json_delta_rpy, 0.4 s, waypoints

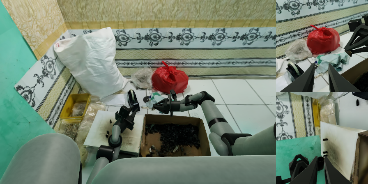R 533 -35 227, 27 91 -32, -7 -31 -95, 10. L 492 80 258, 83 -56 -2, -55 -82 -15, 21. Base. Camera 62 60 818, 70 0 -71, -1 -100 -1

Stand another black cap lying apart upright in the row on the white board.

{"right": {"position": {"x": 16.7, "y": 25.6, "z": 20.8}, "rotation": {"roll": 7.2, "pitch": 4.3, "yaw": -5.7}, "grip": 0.08}, "left": {"position": {"x": -2.3, "y": -18.7, "z": 3.2}, "rotation": {"roll": -0.1, "pitch": -7.0, "yaw": -0.2}}}
